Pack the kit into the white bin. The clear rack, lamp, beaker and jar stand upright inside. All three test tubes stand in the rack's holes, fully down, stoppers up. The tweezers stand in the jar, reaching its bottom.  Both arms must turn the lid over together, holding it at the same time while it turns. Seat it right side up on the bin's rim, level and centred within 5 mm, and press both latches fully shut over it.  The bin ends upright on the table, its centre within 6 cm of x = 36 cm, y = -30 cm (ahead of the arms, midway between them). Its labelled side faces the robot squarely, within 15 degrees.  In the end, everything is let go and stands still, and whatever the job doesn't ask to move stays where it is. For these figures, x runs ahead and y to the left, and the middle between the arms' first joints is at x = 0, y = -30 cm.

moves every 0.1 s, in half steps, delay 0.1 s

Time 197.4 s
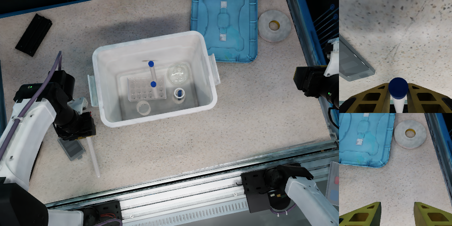C581 R588633300495574567600500507030 L436670259508597477597497524014

L512352513536498513500
L524356523534498513500
L530354535536498515500
L527352540538494516500
L519352545543492519500
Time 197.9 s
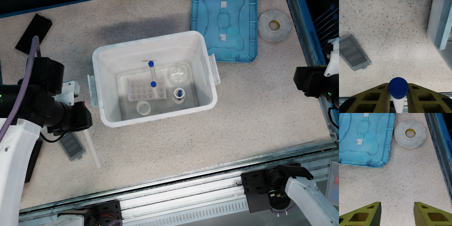C581 R588633300495574567600500507030 L442648267505600499597495522014

L517354548545490519500
L517360548547490518500
L516368550550490516500
L511388555550488516500
L506402560552488517500
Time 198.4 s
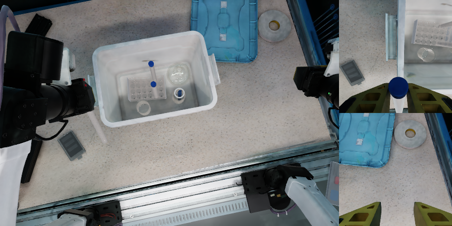C581 R588633300495574567600500507030 L452620280500595532598493521014

L506416569554486515500
L510418584563486513500
L515424597569484512500
L518428604575484511500
L516436601576482507500
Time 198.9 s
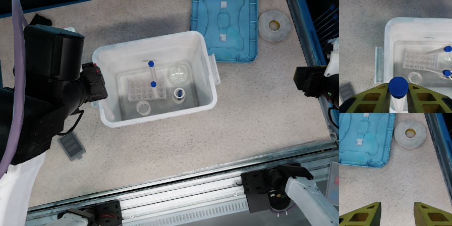C581 R588633300495574567600500507030 L458615290493586551598495521014

L514426601583480505500
L516426593587480503500
L519430586589482502500
L513424568578484499500
L506434558576484499500
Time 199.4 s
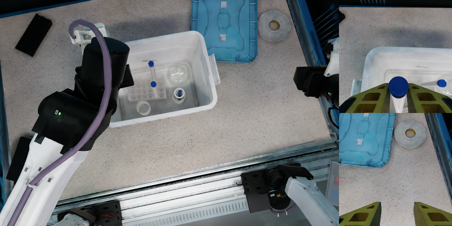C581 R588633300495574567600500507030 L467626304486568572597497522014

L503440554577484501500
L498444540567486501500
L499450526555490503500
L496448520546492503500
L494468509538494506500
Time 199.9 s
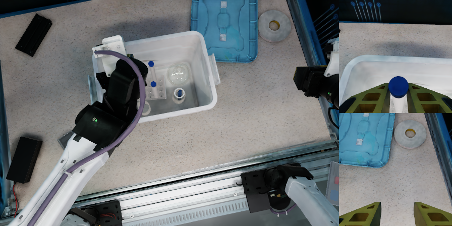C581 R588633300495574567600500507030 L470635308482552583597496523014

L491456506532494504500
L486454509528494502500
L483452511526492501500
L482464509524492503500
L482468507522492502500
